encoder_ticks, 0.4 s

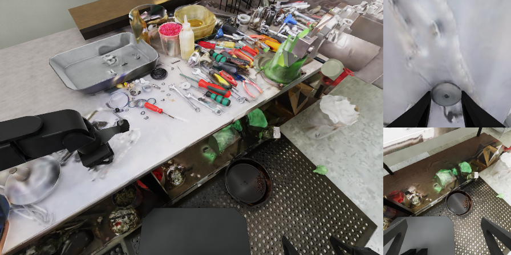R joints 74 2 -5 -138 -6 1 14, 182 -224 78, 77 -1 -63, -1 -100 0, 99. L joints 36 -62 -73 112 54 -2 -70, 395 277 12, 1 -2 -100, -82 -57 0, 40. Torso joints 20. Base. Camera 216 25 499, 49 -1 -87, 0 -100 1
2885,2076,1990,480,1985,2062,2205,99,2462,1345,1214,3322,2663,2020,1255,40,20,0,0,2048

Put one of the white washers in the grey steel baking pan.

2885,2076,1990,480,1985,2062,2205,99,2469,1343,1214,3333,2683,2025,1222,34,20,0,0,2048
